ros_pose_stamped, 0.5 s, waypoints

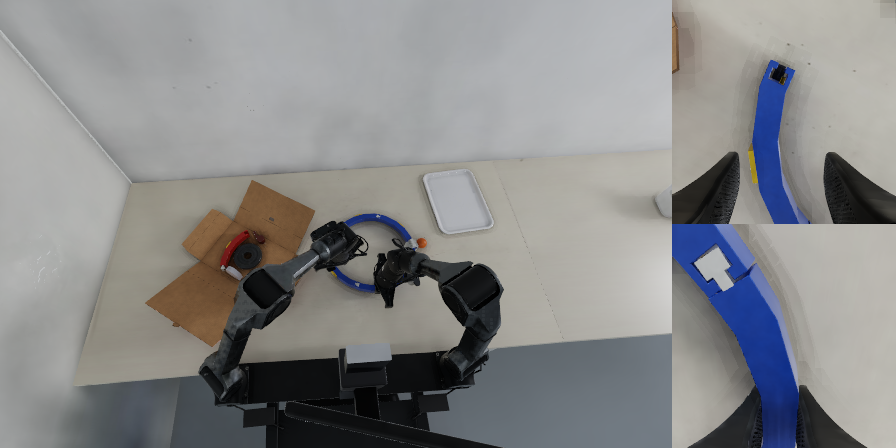R 242 -130 28, 0 18 -98, -100 -2 0, 18. L 321 -4 75, 12 6 -99, 47 -88 1, 49. Camera -99 27 1070, 49 -3 -87, -7 -100 0
right_pose: {position: {x: 0.2417, y: -0.1303, z: 0.0279}, orientation: {x: -0.710, y: 0.699, z: 0.063, w: 0.062}}
right_gripper: {position: 0.0180}
left_pose: {position: {x: 0.3209, y: -0.0044, z: 0.0745}, orientation: {x: -0.968, y: -0.241, z: -0.067, w: 0.014}}
left_gripper: {position: 0.0487}

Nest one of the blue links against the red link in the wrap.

right_pose: {position: {x: 0.2458, y: -0.1240, z: 0.0282}, orientation: {x: -0.689, y: 0.720, z: 0.061, w: 0.064}}
right_gripper: {position: 0.0000}
left_pose: {position: {x: 0.3209, y: -0.0045, z: 0.0745}, orientation: {x: -0.968, y: -0.242, z: -0.067, w: 0.014}}
left_gripper: {position: 0.0490}
